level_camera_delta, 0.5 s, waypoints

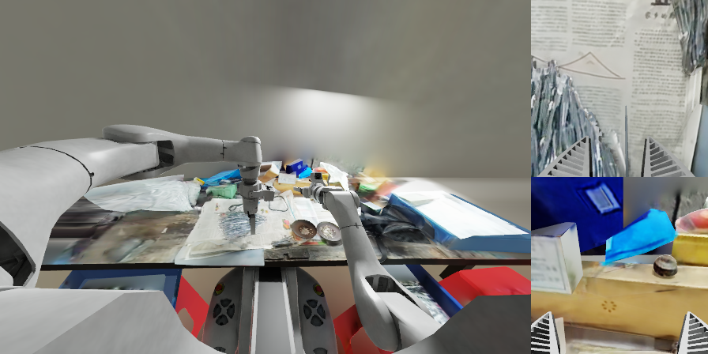R 241 460 750, -2 44 90, 100 1 2, 119. L -53 516 498, 0 100 -1, 19 -1 -98, 50. Base. Camera 554, 1 46 89, 100 -1 0

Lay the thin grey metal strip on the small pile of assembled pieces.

R500500500 L499504499502500500471
